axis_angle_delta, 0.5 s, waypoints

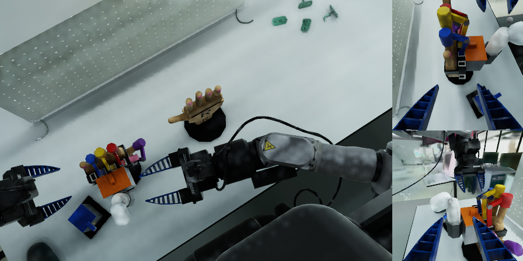R 278 78 215, 27 96 -9, 96 -26 3, 51. L 390 250 203, -7 -73 -68, -99 11 -2, 65. Camera 189 9 1055, 17 -10 -98, -53 -85 0

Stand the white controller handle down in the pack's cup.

right position: 0.1 -1.8 1.6; rotation: -0.46 -0.88 -0.13 0.4; gripper: 5.2
left position: 0.3 1.7 1.6; rotation: 0.13 -0.73 0.67 0.7; gripper: 6.6
